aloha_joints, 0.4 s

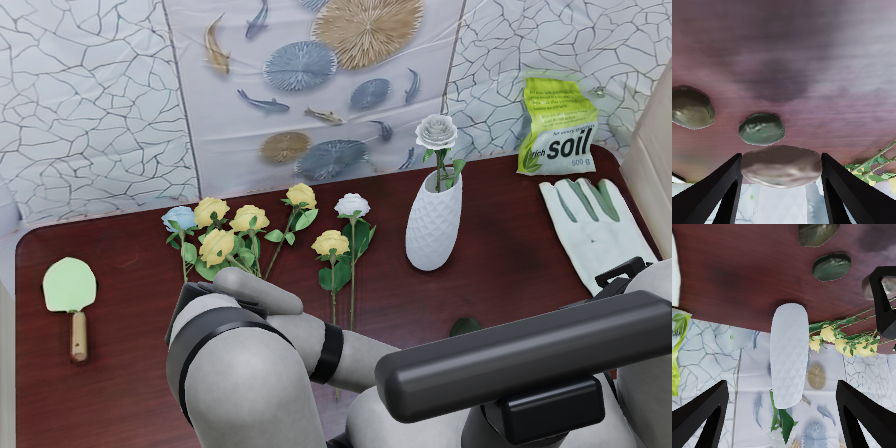R joints -74 92 -124 -114 -122 16 -3, 237 -284 192, 63 29 -72, -41 91 0, 69. L joints -43 1 -112 -96 -81 27 -79, 240 -146 71, 50 -3 -86, 9 100 1, 50. Camera -166 165 1138, 53 -15 -83, -28 -96 0
[-0.754, 0.013, -1.960, -1.683, -1.419, 0.466, -1.386, 0.55, -1.291, 1.608, -2.164, -1.998, -2.132, 0.284, -0.052, 0.76]

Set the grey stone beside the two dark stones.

[-0.661, -0.013, -1.979, -1.543, -1.435, 0.453, -1.298, 0.48, -1.291, 1.608, -2.164, -1.998, -2.132, 0.284, -0.052, 0.78]
